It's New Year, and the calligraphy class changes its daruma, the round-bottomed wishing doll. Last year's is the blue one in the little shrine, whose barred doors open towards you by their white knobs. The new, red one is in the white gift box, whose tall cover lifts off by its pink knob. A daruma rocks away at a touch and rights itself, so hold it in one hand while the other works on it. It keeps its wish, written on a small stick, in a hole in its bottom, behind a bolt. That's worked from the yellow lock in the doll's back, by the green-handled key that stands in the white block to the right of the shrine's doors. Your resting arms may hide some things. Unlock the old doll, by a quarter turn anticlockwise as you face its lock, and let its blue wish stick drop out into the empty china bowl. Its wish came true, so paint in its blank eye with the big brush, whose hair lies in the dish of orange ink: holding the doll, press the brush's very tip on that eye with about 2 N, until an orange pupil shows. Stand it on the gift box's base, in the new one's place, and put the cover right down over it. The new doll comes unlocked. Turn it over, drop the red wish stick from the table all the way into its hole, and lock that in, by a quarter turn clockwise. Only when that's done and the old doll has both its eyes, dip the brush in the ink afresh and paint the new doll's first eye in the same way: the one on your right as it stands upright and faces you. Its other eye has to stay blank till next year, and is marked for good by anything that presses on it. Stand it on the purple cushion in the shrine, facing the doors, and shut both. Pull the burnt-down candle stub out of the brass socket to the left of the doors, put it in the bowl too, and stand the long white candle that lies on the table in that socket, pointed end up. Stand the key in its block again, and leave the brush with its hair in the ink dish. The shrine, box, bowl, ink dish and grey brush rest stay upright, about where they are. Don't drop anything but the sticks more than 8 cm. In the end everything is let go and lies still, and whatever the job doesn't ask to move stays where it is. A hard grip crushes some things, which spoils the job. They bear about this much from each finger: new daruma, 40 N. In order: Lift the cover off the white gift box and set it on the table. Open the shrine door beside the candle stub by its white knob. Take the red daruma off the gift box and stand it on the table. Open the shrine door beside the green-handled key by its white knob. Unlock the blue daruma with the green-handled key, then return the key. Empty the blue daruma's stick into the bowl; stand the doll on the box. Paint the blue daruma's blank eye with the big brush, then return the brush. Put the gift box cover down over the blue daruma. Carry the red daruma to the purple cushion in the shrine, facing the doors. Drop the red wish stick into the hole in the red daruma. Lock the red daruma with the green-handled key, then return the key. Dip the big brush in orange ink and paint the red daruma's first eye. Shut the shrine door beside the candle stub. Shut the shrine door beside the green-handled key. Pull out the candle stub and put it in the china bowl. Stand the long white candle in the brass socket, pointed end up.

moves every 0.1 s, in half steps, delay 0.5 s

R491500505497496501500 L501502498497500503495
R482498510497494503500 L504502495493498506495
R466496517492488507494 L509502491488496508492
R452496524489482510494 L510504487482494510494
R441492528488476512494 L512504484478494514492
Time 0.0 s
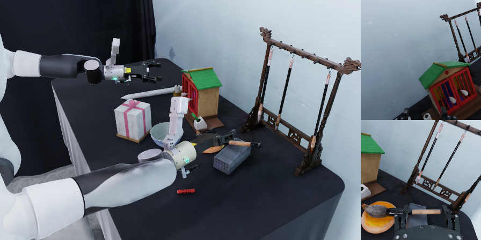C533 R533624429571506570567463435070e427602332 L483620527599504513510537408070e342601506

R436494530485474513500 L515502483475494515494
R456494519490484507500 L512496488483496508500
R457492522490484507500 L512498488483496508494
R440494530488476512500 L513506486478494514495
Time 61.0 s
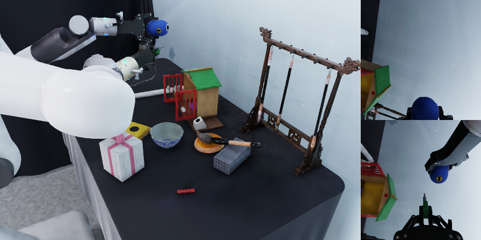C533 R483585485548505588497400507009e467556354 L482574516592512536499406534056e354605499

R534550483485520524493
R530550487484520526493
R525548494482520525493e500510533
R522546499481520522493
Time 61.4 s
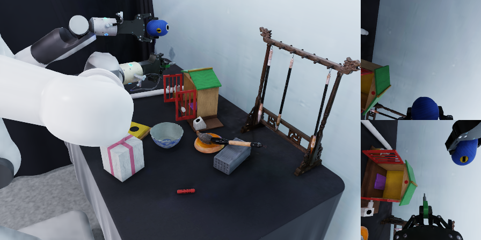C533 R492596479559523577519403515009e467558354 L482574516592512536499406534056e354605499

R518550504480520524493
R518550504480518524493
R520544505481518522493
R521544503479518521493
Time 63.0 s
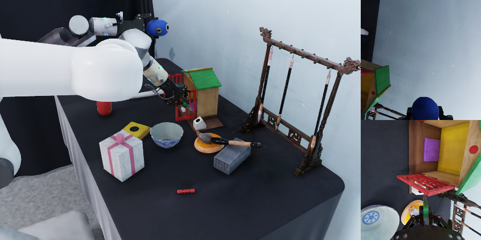C533 R507628475555579526574439529009e465554382 L482574516592512536499406534056e354605499

R504508502
Re498486510
Re499486506
R504494500
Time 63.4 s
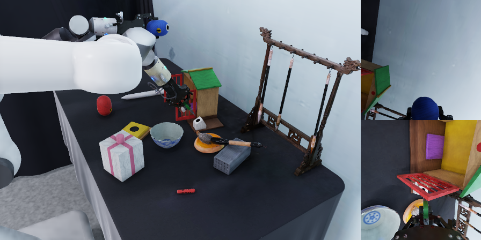C533 R507631475552583521577444529009e464553386 L482574516592512536499406534056e354605499

hold
hold
hold
hold
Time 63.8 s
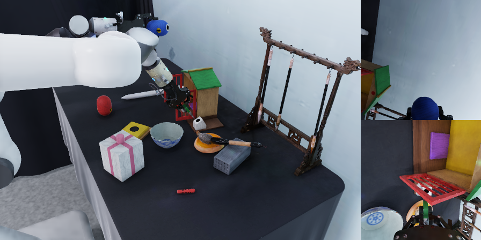C533 R507632475551584519579446529009e464552388 L482574516592512536499406534056e354605499

R502504501
R504508500
R507510499
R506514501
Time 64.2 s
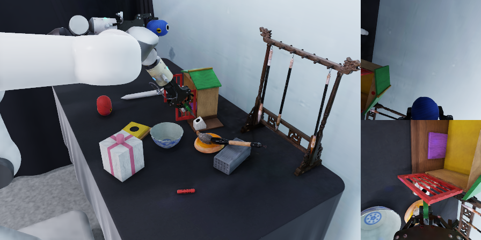C533 R508631475551584519578445529009e464551388 L482574516592512536499406534056e354605499

R506514501498502499493
R504514502
R505514503
R505512503
R504512502
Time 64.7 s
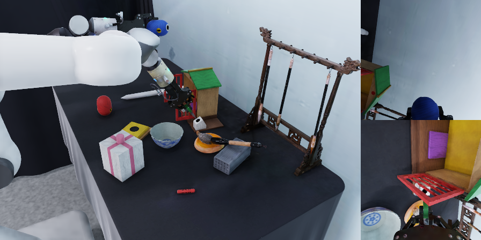C533 R509633475551584520579445529009e463552389 L482574516592512536499406534056e354605499

R505514503e496496509
R505514503e496494509
R500500500
R500500500
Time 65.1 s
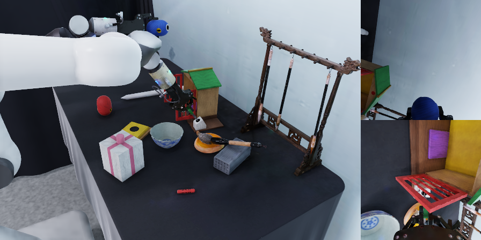C533 R510635475552584519579445528009e462553390 L482574516592512536499406534056e354605499

hold
hold
hold
R498498499
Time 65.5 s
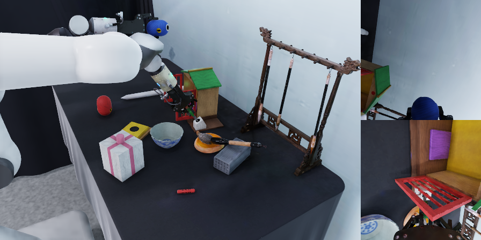C533 R511637476552584519579445529008e462553392 L482574516592512536499406534056e354605499

R495494497
R490486498
R491480496
R491476496
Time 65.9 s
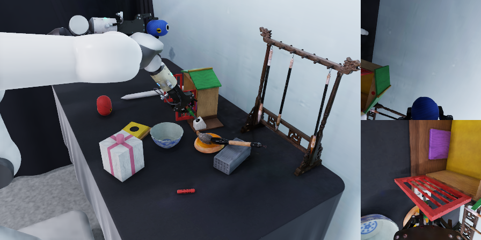C533 R511637476552584518579445529008e462552391 L482574516592512536499406534056e354605499

R491476496
R495480497
R496486498
R499492497
R501496498e501486498
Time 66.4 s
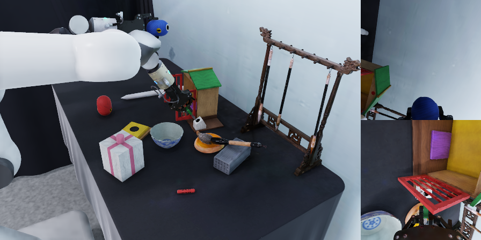C533 R509635475551584518579446529009e463551391 L482574516592512536499406534056e354605499

R503496499e500488500
R506494501
R501496503
hold
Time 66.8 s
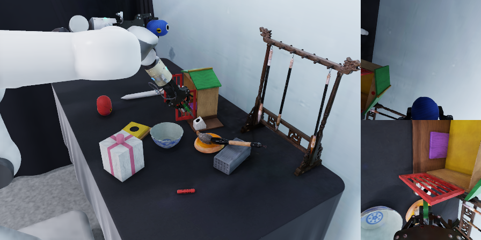C533 R507632475551584518579446529009e463549389 L482574516592512536499406534056e354605499

hold
hold
R501502503
R503506503
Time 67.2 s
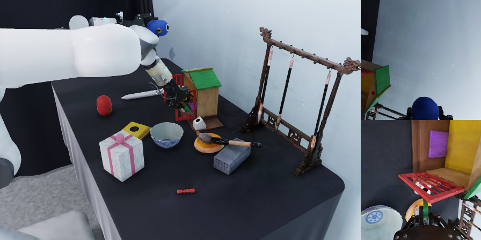C533 R507631474552584518579445529009e463548389 L482574516592512536499406534056e354605499

R505510504
R503516503
R501514503
R504514502
R505514503
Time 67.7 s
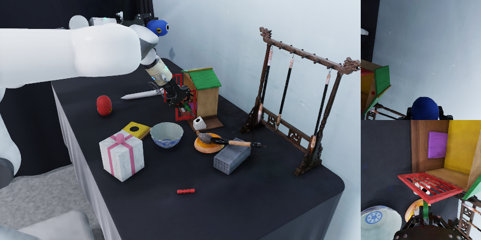C533 R508631475552583519578445529009e463548390 L482574516592512536499406534056e354605499

R504514500
R504514500
R506516501e497496507
R504514500e497494507
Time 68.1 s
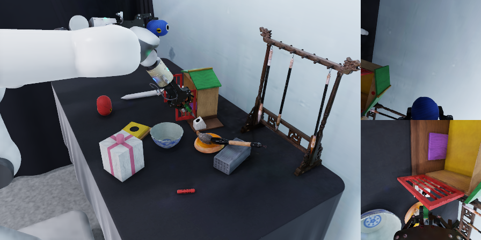C533 R508633476552584519579445528009e463549391 L482574516592512536499406534056e354605499

R500500500500500500493
R500500500
hold
hold
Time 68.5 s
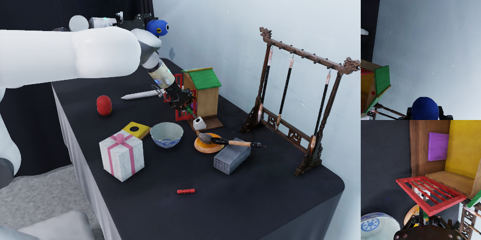C533 R509636476551584519579446528009e462550392 L482574516592512536499406534056e354605499

R501498498
R499494497
R495488496
R494484495
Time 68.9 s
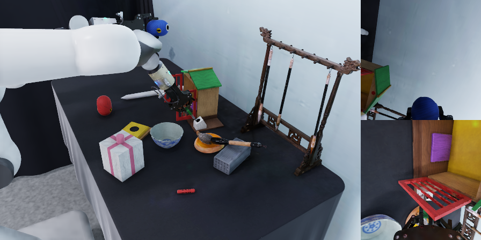C533 R509636477551584519579446529009e462549393 L482574516592512536499406534056e354605499

R493482497
R491482496
R493486497
R497490497
R499494497e499486502
Re498488504
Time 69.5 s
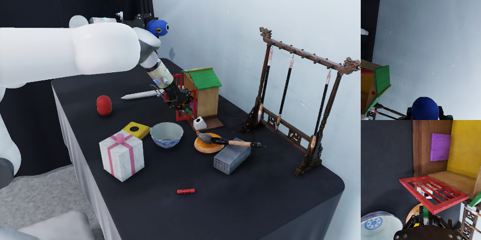C533 R508634476551584519579446529009e462548392 L482574516592512536499406534056e354605499

R502496501
hold
hold
hold
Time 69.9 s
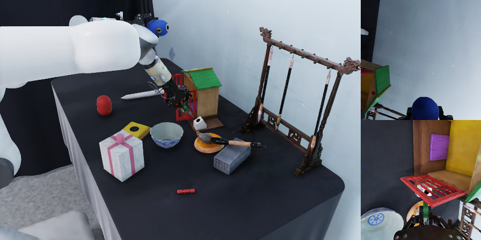C533 R506632475550584519580446528009e463546391 L482574516592512536499406534056e354605499

hold
hold
hold
hold
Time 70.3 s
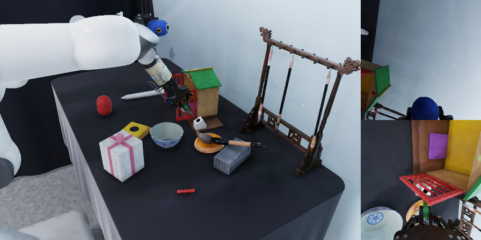C533 R507631475551584519579446528009e463545391 L482574516592512536499406534056e354605499

R503502499
R505504498
R511506496499500497493
R514508493
R510510493
R510510493
R512512492
R512512492
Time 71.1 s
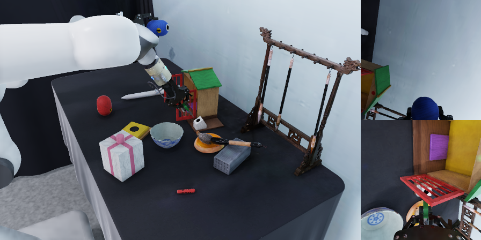C533 R507632475551584519579446529009e463545391 L482574516592512536499406534056e354605499

R509512495e497496505
R510514498e496496509
R511506501
R511508501
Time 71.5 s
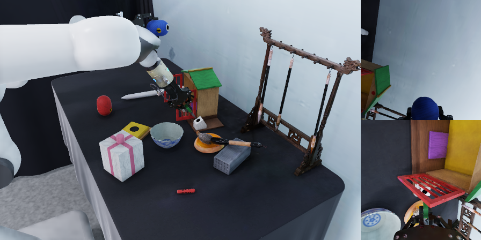C533 R509633475552583519578445529009e463546391 L482574516592512536499406534056e354605499

R508512502
R506514501
R500500500
R500500500500500500493
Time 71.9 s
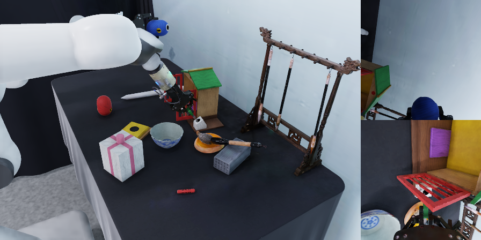C533 R510635474552584519579445529009e462546392 L482574516592512536499406534056e354605499

hold
hold
hold
R499498497
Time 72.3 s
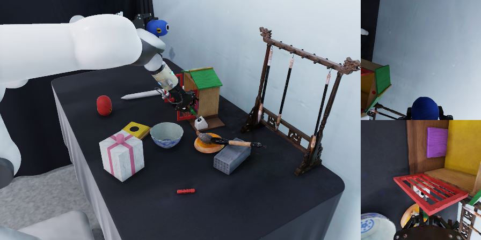C533 R512636475552583519578444528009e462546393 L482574516592512536499406534056e354605499

R497494497
R494488495
R494482495
R491480496
R491478496
